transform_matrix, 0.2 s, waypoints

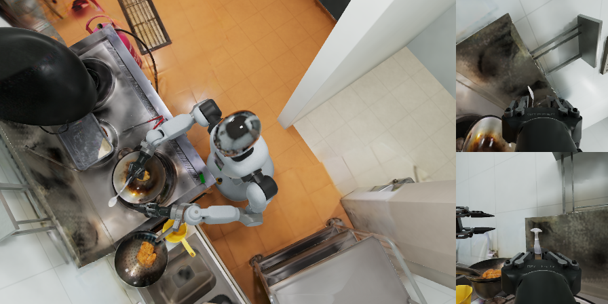R 556 -219 450, 87 48 11, 48 -87 -3, 14. L 560 -63 519, 75 -66 1, -34 -37 87, 41. Camera 146 160 1754, -11 -16 -98, -82 57 0
right matrix: -0.083 0.483 0.872 0.556 -0.085 -0.875 0.477 -0.219 0.993 -0.034 0.114 0.450; gripper: 0.014
left matrix: 0.572 -0.335 0.749 0.560 0.650 -0.371 -0.663 -0.063 0.500 0.866 0.006 0.519; gripper: 0.041

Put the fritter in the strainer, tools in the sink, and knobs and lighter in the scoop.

right matrix: -0.146 0.540 0.829 0.552 -0.196 -0.837 0.511 -0.156 0.970 -0.088 0.228 0.473; gripper: 0.000
left matrix: 0.572 -0.334 0.749 0.560 0.651 -0.371 -0.662 -0.063 0.500 0.866 0.005 0.519; gripper: 0.040
